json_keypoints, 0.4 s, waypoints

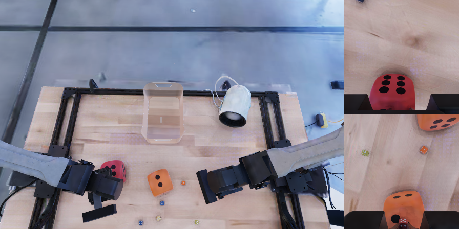R -70 -193 108, -9 25 -96, 97 25 -3, 11. L -33 236 90, -4 -4 -100, -25 97 -3, 28. Camera -144 5 884, 40 -2 -91, -2 -100 1
{"right": {"points": [-58.7, -222.5, 224.2, -84.6, -196.4, 108.9, -54.9, -188.7, 108.1]}, "left": {"points": [-28.2, 241.5, 209.9, -38.5, 259.3, 89.3, -26.6, 213.1, 90.9]}}

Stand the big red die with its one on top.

{"right": {"points": [-58.9, -219.1, 219.9, -79.6, -186.0, 105.8, -56.2, -180.5, 105.7]}, "left": {"points": [-54.3, 232.6, 196.5, -62.1, 254.2, 76.3, -46.8, 208.9, 76.7]}}
